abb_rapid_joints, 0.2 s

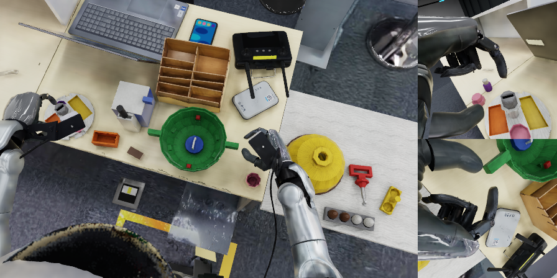R joints -21 -11 28 -66 14 4 -1, 428 -120 110, -8 82 -57, 100 10 1, 27, tips 66 129 79, 21 156 113, 8 114 53, -11 115 52, -33 111 53. L joints 4 19 12 -110 -63 -31 10, 359 408 155, 26 -9 -96, -96 -17 -24, 47, tips 51 -103 102, 13 -154 118, -6 -101 57, -21 -103 55, -45 -99 55. Camera 157 -85 1002, 28 7 -96, 26 -97 0
T_ROB_R: MoveAbsJ [-21.1,-11.3,28.2,-66.5,14.1,4.0,-0.9], vmax, fine, tool0;
T_ROB_R: g_MoveTo 27.4;
T_ROB_R: Set_thumb [66.0,128.7,78.6];
T_ROB_R: Set_index [20.7,156.3,112.7];
T_ROB_R: Set_middle [8.1,113.6,53.4];
T_ROB_R: Set_ring [-11.3,114.7,52.1];
T_ROB_R: Set_little [-33.5,110.8,52.5];
T_ROB_L: MoveAbsJ [3.7,18.8,12.4,-110.3,-62.7,-31.2,10.0], vmax, fine, tool0;
T_ROB_L: g_MoveTo 47.5;
T_ROB_L: Set_thumb [51.0,-103.2,102.1];
T_ROB_L: Set_index [13.4,-153.8,117.7];
T_ROB_L: Set_middle [-6.0,-100.7,57.4];
T_ROB_L: Set_ring [-21.1,-103.2,55.4];
T_ROB_L: Set_little [-44.7,-99.3,55.4];

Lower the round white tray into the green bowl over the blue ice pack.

T_ROB_R: g_MoveTo 24.6;
T_ROB_R: Set_thumb [66.3,128.2,79.3];
T_ROB_R: Set_index [20.7,156.5,112.8];
T_ROB_L: MoveAbsJ [1.9,19.5,12.3,-98.4,-63.7,-22.4,6.2], vmax, fine, tool0;
T_ROB_L: g_MoveTo 51.6;
T_ROB_L: Set_thumb [50.8,-103.4,102.0];
T_ROB_L: Set_index [13.4,-153.5,117.7];
